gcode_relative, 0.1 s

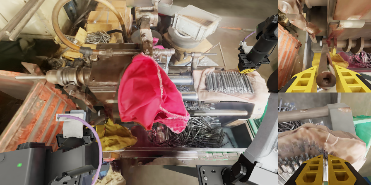R 448 -504 30, -7 -13 -99, -7 -99 14, 4. L 149 190 81, 70 1 -72, 2 -100 1, 25. Camera 48 1 539, 48 1 -88, 1 -100 -1

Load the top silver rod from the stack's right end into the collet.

T1 G91 G1 X-0.4 Y1.8 Z11.5 A0.1 B-1.4 C-0.3 S0.0
T2 G91 G1 X0.0 Y0.0 Z0.0 A0.0 B0.0 C0.0 S0.0
